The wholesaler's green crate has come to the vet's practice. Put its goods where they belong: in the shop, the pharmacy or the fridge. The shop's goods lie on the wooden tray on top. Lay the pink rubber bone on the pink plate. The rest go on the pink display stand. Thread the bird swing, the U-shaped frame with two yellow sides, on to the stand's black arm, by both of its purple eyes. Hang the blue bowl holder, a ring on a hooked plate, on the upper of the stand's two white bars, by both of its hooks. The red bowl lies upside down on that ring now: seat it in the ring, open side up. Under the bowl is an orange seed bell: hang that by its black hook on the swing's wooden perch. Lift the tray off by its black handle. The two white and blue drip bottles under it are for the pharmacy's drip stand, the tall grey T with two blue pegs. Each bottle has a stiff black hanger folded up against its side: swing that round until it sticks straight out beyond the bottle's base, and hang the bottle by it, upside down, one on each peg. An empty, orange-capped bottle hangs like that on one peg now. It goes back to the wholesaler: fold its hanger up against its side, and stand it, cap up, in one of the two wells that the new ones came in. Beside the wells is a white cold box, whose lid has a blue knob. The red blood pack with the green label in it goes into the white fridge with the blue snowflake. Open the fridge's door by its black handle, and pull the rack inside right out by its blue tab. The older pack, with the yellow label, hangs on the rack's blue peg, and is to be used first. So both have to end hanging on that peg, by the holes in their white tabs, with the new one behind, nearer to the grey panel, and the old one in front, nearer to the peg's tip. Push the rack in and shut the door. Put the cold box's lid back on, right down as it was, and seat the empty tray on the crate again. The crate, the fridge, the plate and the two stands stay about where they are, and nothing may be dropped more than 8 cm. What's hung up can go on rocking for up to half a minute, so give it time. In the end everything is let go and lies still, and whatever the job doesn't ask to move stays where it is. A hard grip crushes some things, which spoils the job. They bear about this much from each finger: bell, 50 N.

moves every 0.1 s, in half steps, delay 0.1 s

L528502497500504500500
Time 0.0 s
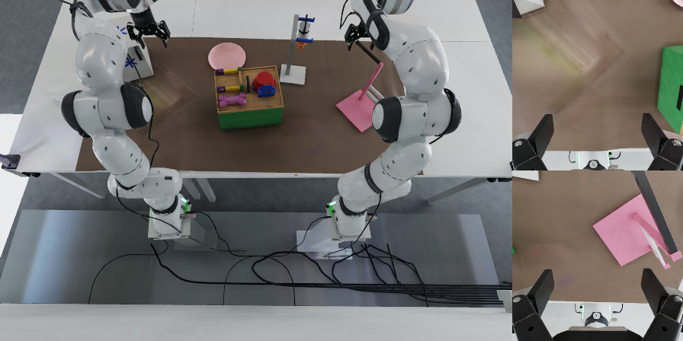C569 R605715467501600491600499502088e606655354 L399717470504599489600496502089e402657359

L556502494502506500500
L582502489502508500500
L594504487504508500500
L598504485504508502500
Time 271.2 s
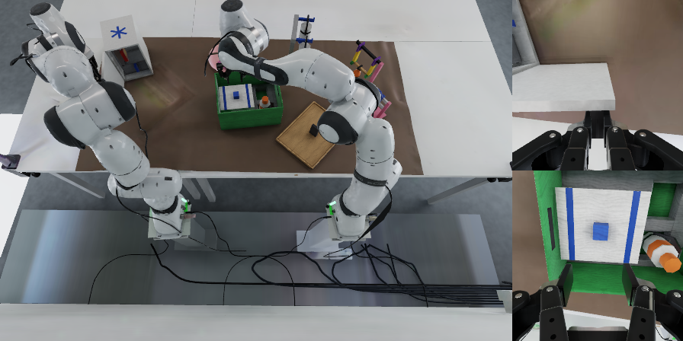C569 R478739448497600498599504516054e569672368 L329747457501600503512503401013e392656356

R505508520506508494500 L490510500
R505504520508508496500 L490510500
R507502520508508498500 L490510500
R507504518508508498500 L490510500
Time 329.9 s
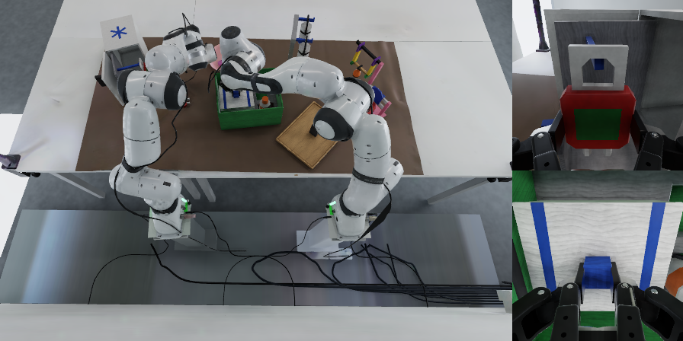C569 R478765451499600500599500512027e567676372 L367765482404520482481500598066e416685397

R498518498 L478496491
R500512498 L472494489
R500512498 L468494489
R500512498 L464494487
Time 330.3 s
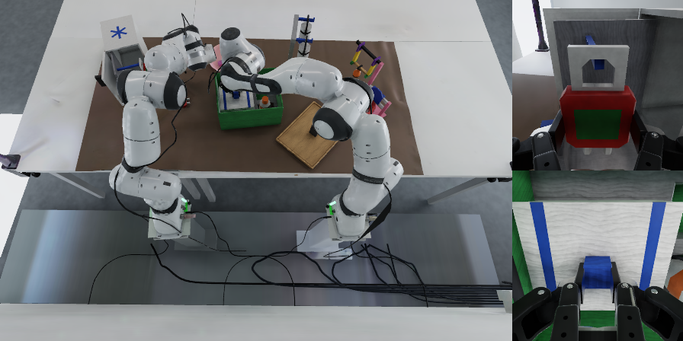C569 R478767451500600500599500511027e567676373 L366765482404520482482500598066e415685397

R500512498 L461496485
R500512498 L461498485
R500512498 L468498487
R500512498 L474496489
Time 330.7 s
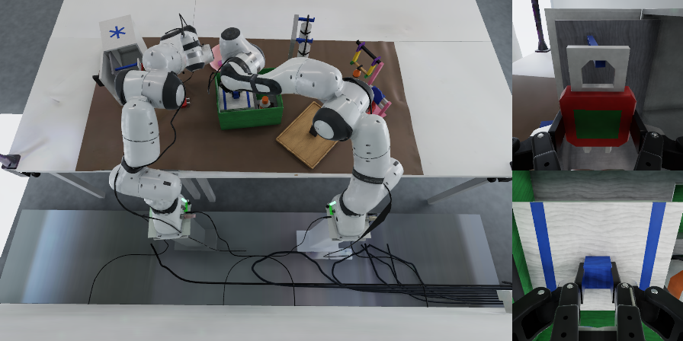C569 R478767451500600500599500511027e567676373 L364765481404520482482500598066e415684396

R500512498 L478496493
R500512498 L482494493
R500512498 L482494493
R500512498 L482494493
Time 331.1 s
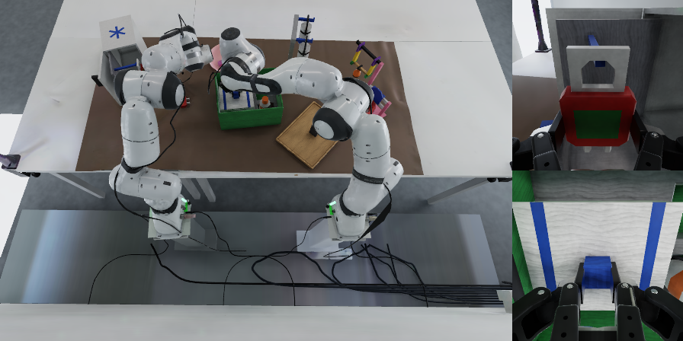C569 R478767451500600500599500511027e567676373 L363765481404520482482501598066e414683396

R500512498 L482496495
R500512498 L486496496
R500512498 L492496498
R500512498 L498498500
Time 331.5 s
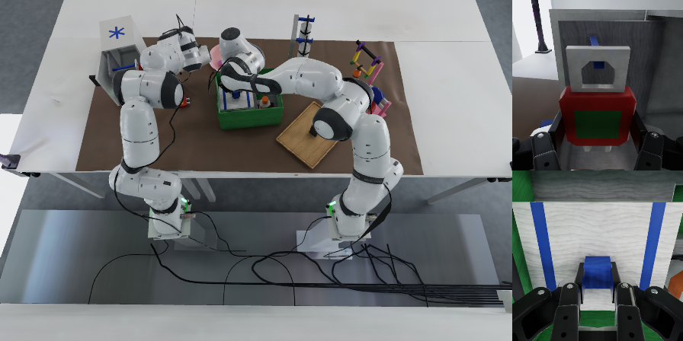C569 R478767451500600500599500511027e567676373 L361765480404520482482500598066e414683396

R500512498
R500512498
R500512498
R500512498 L512498506
R500512498 L520498507
R500512498 L524498507
R500512498 L530496509498504500490
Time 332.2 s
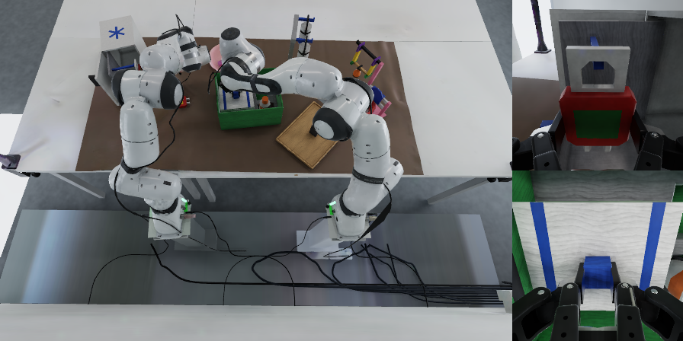C569 R478767451499600500599500511027e567676373 L361765480404520482482500598066e414682395

R500512498 L534496507498506500490
R500512498 L534494507498508500490
R500512498 L536492505498510500490
R500512498 L538492503498512500490
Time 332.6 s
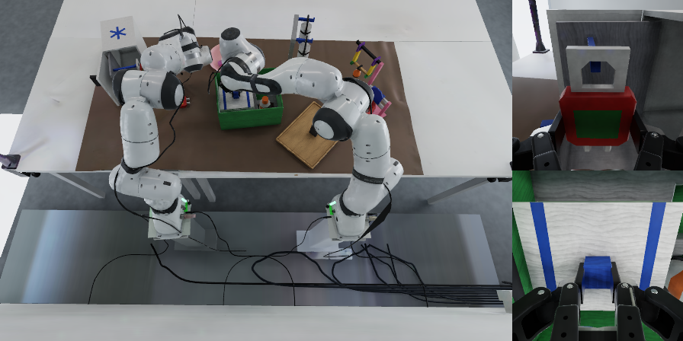C569 R478767451499600500599501511027e567676373 L363765480403520484484500599066e414682395

R500512498 L534492503498510500490
R500512498 L530492501500508500490
R500512498 L524494501
R502512498 L520496501
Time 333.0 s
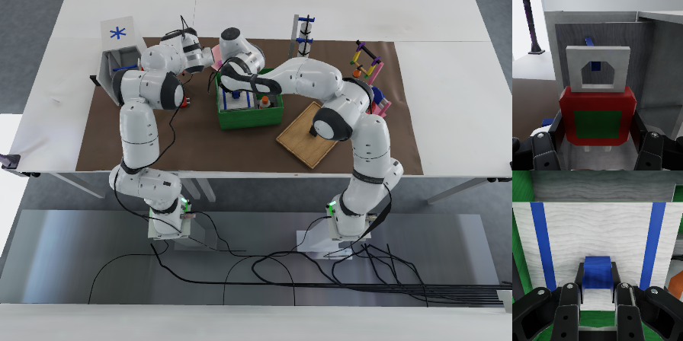C569 R478767451499600500599501511027e567676373 L365764480403520488488500599066e415681394

R502512498 L520498503
R502512496 L520498503
R502512496 L518498503
R502512496 L514498502
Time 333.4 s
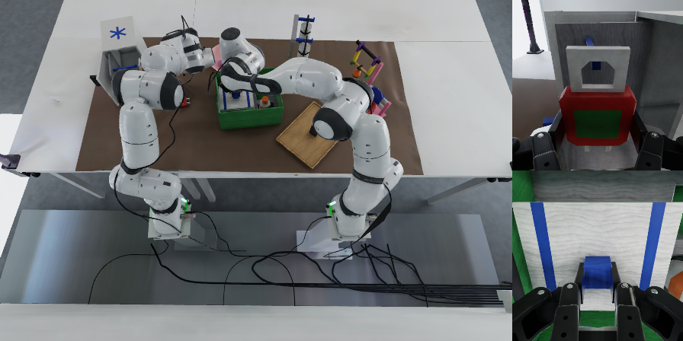C569 R478767451499600500599501511027e567676373 L366764481403520489488500599066e415680393

R502512496 L508496500
R502512496
R502512496 L498496498
R502512496 L496498498
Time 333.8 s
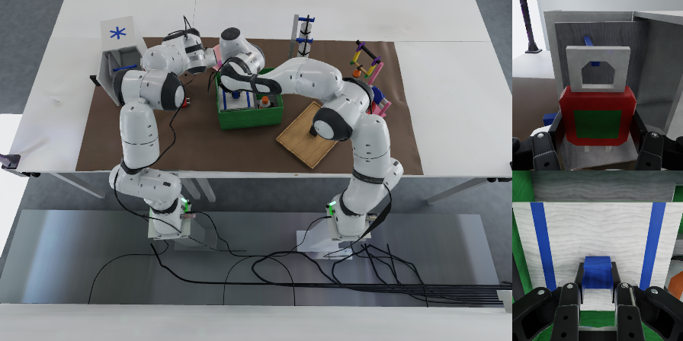C569 R478767451499600500599501511027e567676373 L368764481403520490490500599066e416680393

R502512496 L496498498
R502512496 L496498498
R502512496 L496498498
R502512496
R502512496
R502512496
R502512496
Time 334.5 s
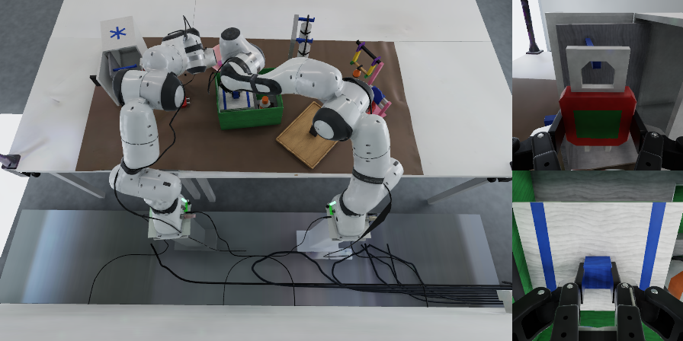C569 R478767451499600500599501511027e567676373 L367764481403520489489500599066e415680393

R502512496
R502512496
R502512496
R502512496 L496500500
R502512496 L490500500
R502512496 L488500500
R502512496 L484500501
R502512496 L482502501
R502512496 L484502501
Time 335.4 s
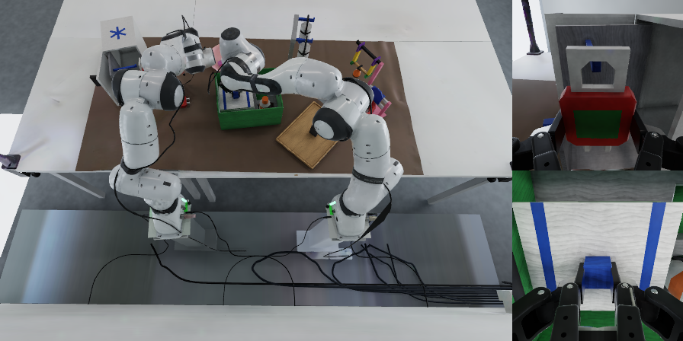C569 R478767451499600500599501511027e567676373 L365763480403519489488500599066e415680393

R502512496 L488502500
R502512496 L494504500
R502512496 L496504502
R502512496 L498504502
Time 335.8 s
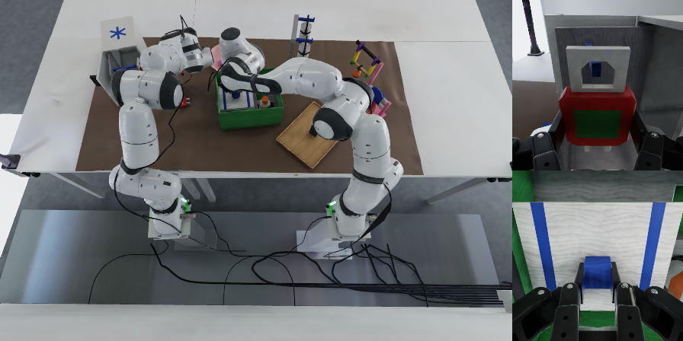C569 R478767451499600500599501511027e567676373 L364763480403519488488500599066e414680393

R502512496 L498504502
R502512496 L498504502
R502512496 L498504502
R502512496
R502512496
R502512496
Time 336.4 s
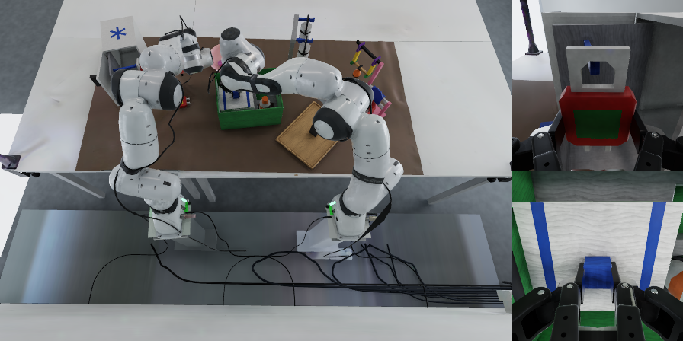C569 R478767451499600500599501511027e567676373 L363764481403520489489500599066e414680393

R502512496
R502512496
R502512496
R502512496
R502512496
R502512496 L496498498
R502512496 L492496496
R502512496 L486496495
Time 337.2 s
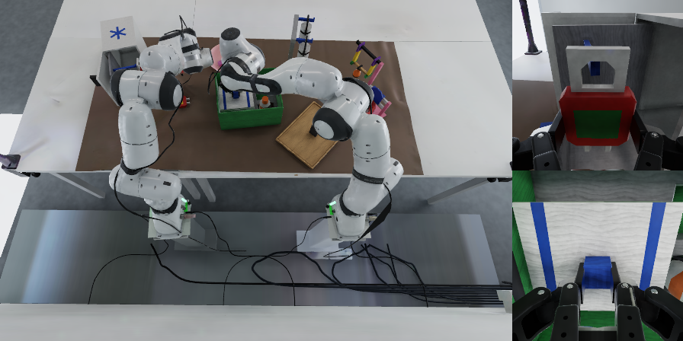C569 R478767451499600500599501511027e567676373 L363764480403520489489500599066e414680393

R502512496 L482496495
R502512496 L484498495
R502512496 L482498495
R502512496 L482498495
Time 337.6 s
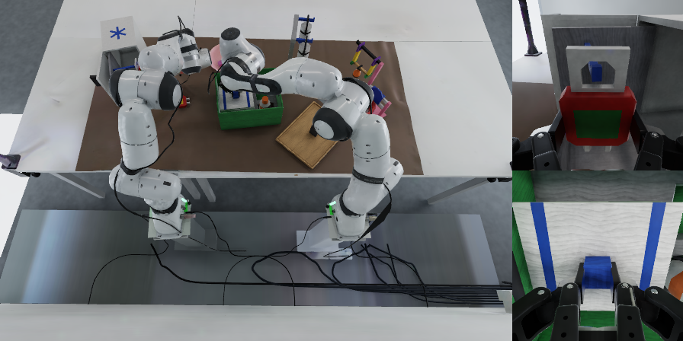C569 R478767451499600500599501511027e567676373 L361763480403519489489500599066e414679392

R502512496 L484500495
R502512496 L488500496
R502512496 L492500498
R502512496 L494500500
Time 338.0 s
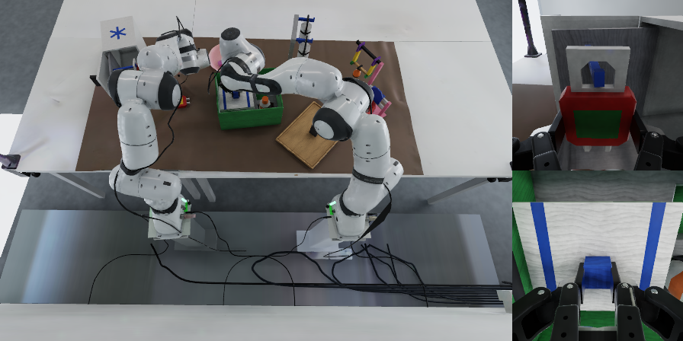C569 R478767451499600500599501511027e567676373 L360763479402519489489500599066e413678392

R502512496 L496500500
R502512496 L496502500
R502512496
R502512496
R502512496
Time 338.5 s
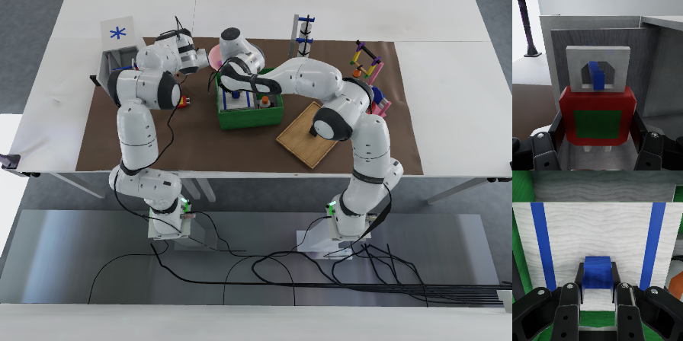C569 R478767451499600500599501511027e567676373 L359763479403520489489500599066e413678392

R502512496
R502512496
R502512496
R502512496
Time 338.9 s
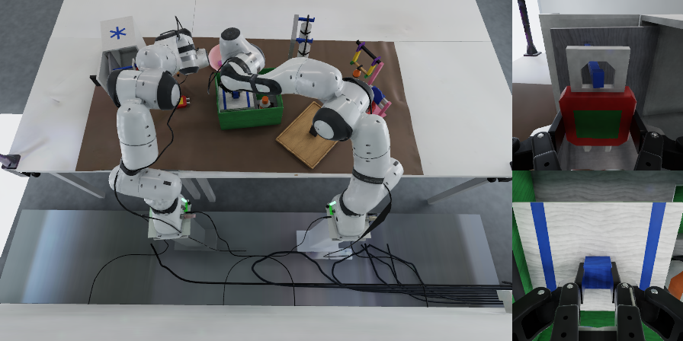C569 R478767451499600500599501511027e567676373 L359763479403520489489500599066e413678392

R502512496
R502512496
R500506498 L480498493
R500500500 L460498489
R500500500500502502523 L443500484
R500500500500502502523 L433502482
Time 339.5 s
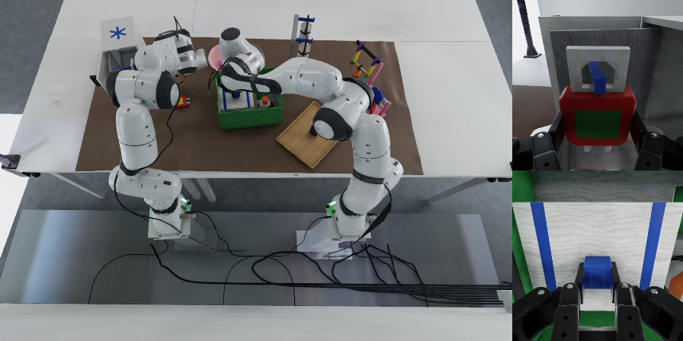C569 R478767451499600500599501511027e567676373 L356763479402519489489501599066e411678391

R500500500500502502523 L433504480
R500502498500500500516 L435504482
L451508486
L466512489
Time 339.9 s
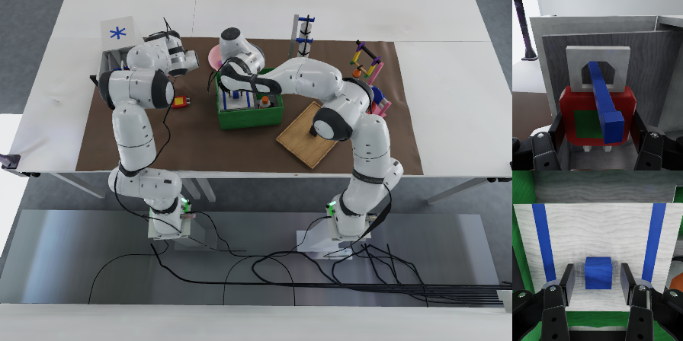C569 R478766451499600501599501511050e567676373 L346764476403520488489501599066e408676390

R502472498 L482510495
R502440498 L494506500
R502414498
R504394496
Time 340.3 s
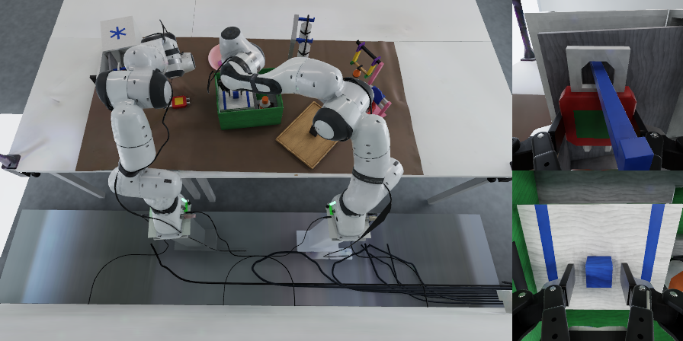C569 R477764452499600501599501511050e567676372 L343765474403520488489503599066e407675390

R504386494
R504390494
R524404489 L500500502504498502520
R545418484 L500500502502498502520
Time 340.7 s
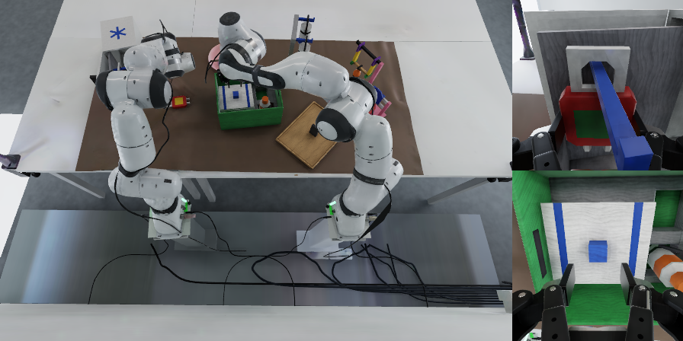C569 R478749452499600502599501510050e569674371 L343765475403520489489501599066e407675390

R569444478 L500500502500498502520
R591466473 L502502502500498502513
R607484466 L520498503
R611492462494496502500 L538496505
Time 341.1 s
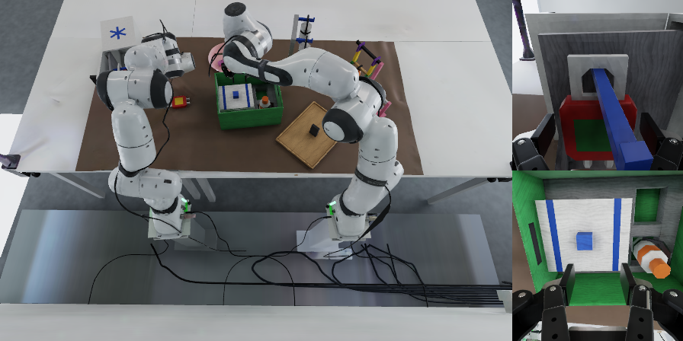C569 R485741451500600503600500509050e573669367 L343765475403520489489500599086e407675390

R611494458496496504500 L562490508500498498500
R607494456496496504500 L580486507
R604494452494496506500 L594482505500494494500
R602494452494496506500 L598480503500492494500
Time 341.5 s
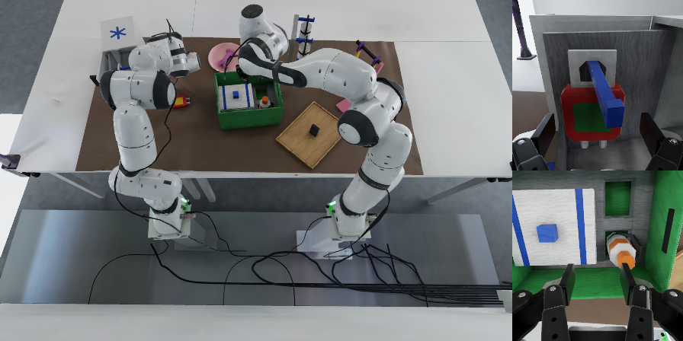C569 R500741449502600503600498509050e582662360 L351763477402519492492500600086e410675389

R600494454494496506500 L596480501498492490500
R600494454494496506500 L594482499498492490500
R598494454496496508500 L590484491497492478500
R597494457496496508500 L588486485497492468500
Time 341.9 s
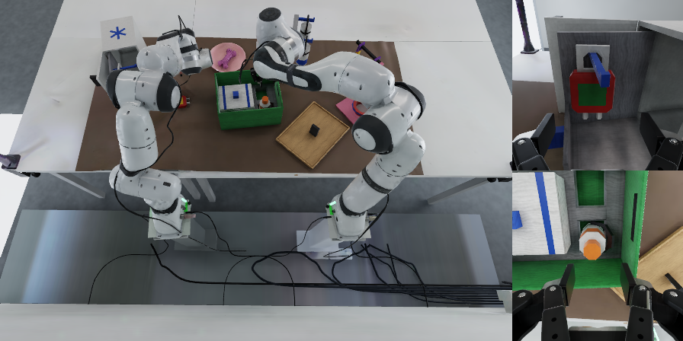C569 R515741445502600502599497510050e590657353 L365761479403523493492497600086e414675388

R596494455496496508500 L571490475496492456500
R596496455496494508500 L557490468498492448500
R592500451496490508500 L545496466500494442500
R590502449496486508500 L535502461500498440500
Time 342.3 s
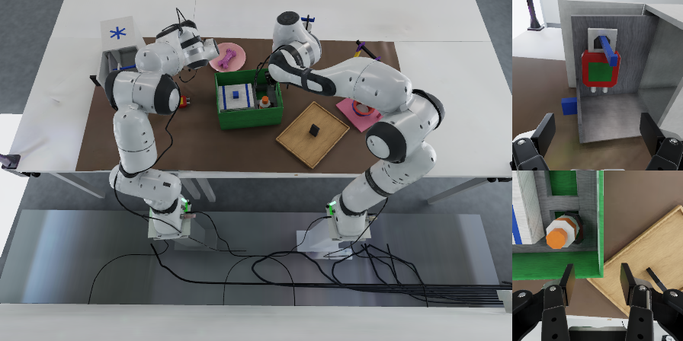C569 R529741441503600502599497511050e598654344 L377760477409540491488497599086e414671383

R588506445496480508494 L530506457500498440500
R586510443496476508494 L532508451500500440500
R584514441496470508494 L536506451502500440500
R582518439496466508500 L540506453502502440500
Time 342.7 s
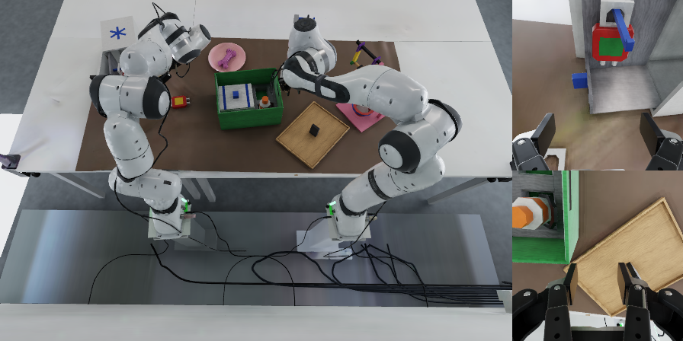C569 R544744435503600501598497521044e605652335 L382760473427567491486497599086e409663373

R578522437498460508500 L542504452504502442500
R576526435498456508500 L542502452504502442500
R574530433500450506500 L542502452504502444500
R574532433500448506500 L542500454504502444500
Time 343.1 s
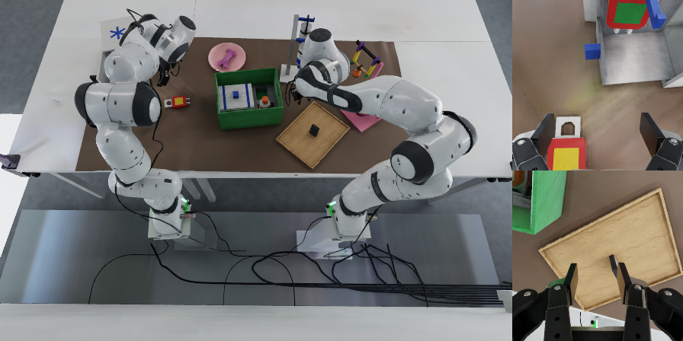C569 R555749427502600500591499541044e612653327 L388761468449586494484498599086e406658362

R574536435502448504500 L540500457506502444500
R574538437502448502500 L541500459506502444500
R566546442502450502500 L541506461508502444500
R560552446502454502500 L541510463508502444500
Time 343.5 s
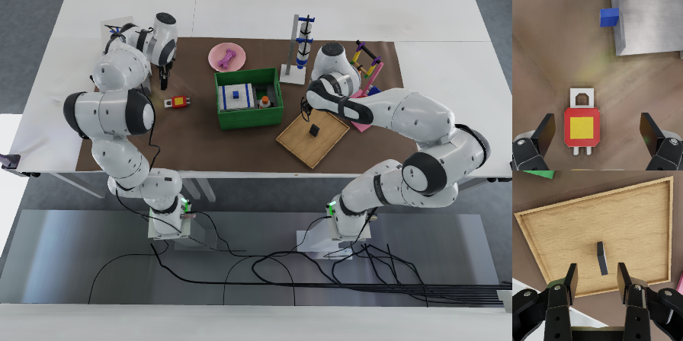C569 R563755420502600499580499560044e617654320 L393762464471596496483499599086e404655355

R541566461502466504500 L541528467508502444500
R525576473502478504500 L541544471508504446500
R513554484502488504500 L529536479507504462500
R508528490502492502500 L524542487505502472500
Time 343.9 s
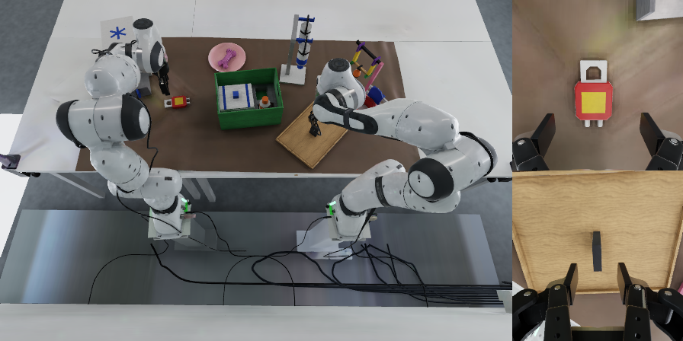C569 R569765415501600500570499571044e621655317 L399767460498600499483500598086e402654349

R506506498500494500500 L524542495503502478500
R504496502500494500500 L526542501503502478500
R504494504 L518534503503504484500
R504494504 L514534507504504486500
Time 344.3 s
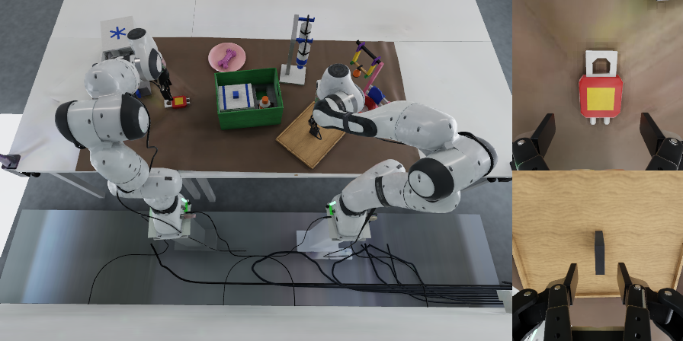C569 R569768414501600500569499572044e621655317 L401774457509600501482500598086e402654350

R504494504 L512532512502504488500
R504494502 L512530512502502488500
R502494502 L510528514502502488500
R500494500 L510526514502502488500
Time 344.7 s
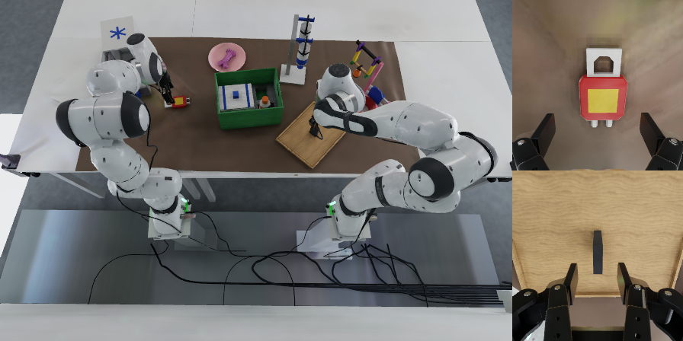C569 R570768414501600500568499573044e621655317 L402777457513599502482501598086e401654351

R500496500 L510524512502504488500
L510524512502504490500
L510524512502504490500
L508518512502502492500
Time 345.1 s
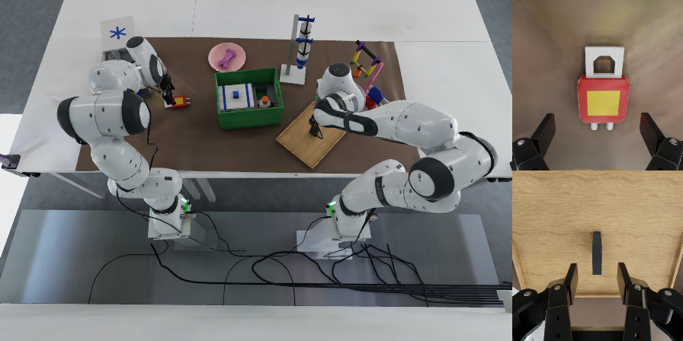C569 R570768415500600501568499573044e621655317 L403780457515599502482501598086e401655353

L508512512502502492500
L506506512502502494500
L506504512502502494500
L506504512502502494500
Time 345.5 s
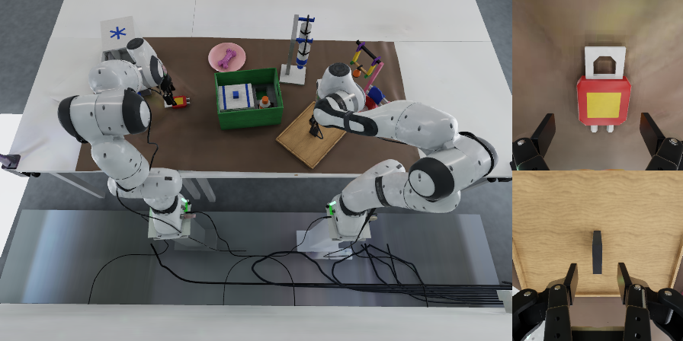C569 R570768414501600500568499573044e621655317 L403781457516599502482501598086e401655354

L506504512502502494500
L504504510
L502504510
L504502508
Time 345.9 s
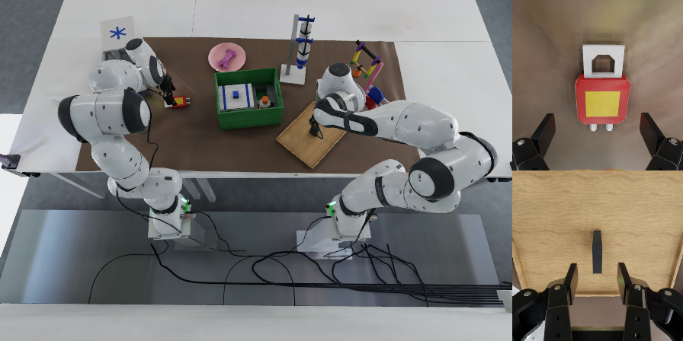C569 R570767414501600500568499573044e621655317 L403782458518598503483501598086e401655355

L504500508
L504498508
L502496506
L500498504
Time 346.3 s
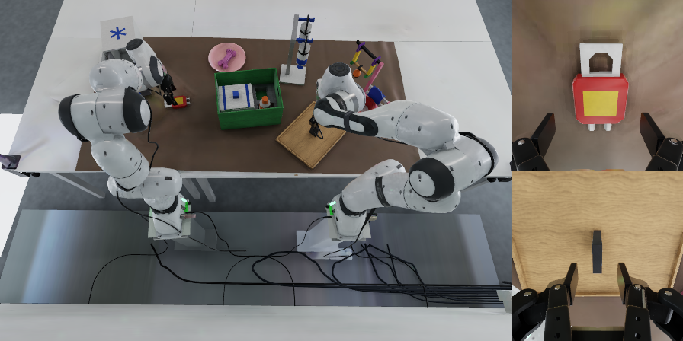C569 R570767414501600500568499573044e621655317 L404782458518598503483500599086e401655355

hold
hold
hold
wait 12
L504516500
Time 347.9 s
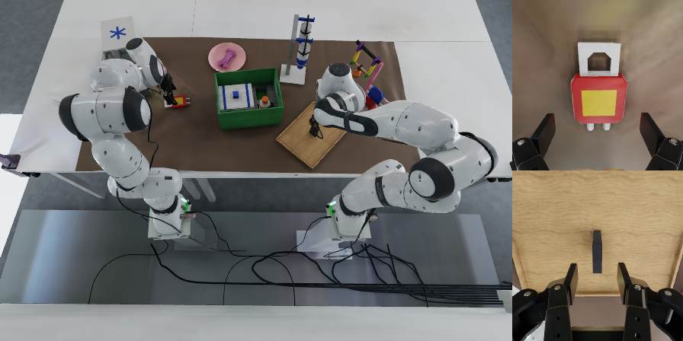C569 R570767414501600500568499573044e621655317 L404782459519598502483501599086e401656356

L506536500
L510554500
L512566502
L510564506
L508556504
